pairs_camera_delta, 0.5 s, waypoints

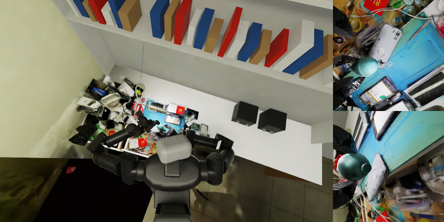R -39 165 1305, -59 -23 77, -62 74 -26, 51. L -102 146 1222, 24 25 94, 77 -64 -3, 76. Camera 1369, -1 -33 -94

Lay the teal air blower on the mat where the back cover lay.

R: position x=-67 y=-76 z=+47 rotation rx=+0.0 ry=+0.0 rz=+0.1 grip=-9 | L: position x=-79 y=+38 z=-24 rotation rx=+13.1 ry=+2.9 rz=+26.4 grip=+1
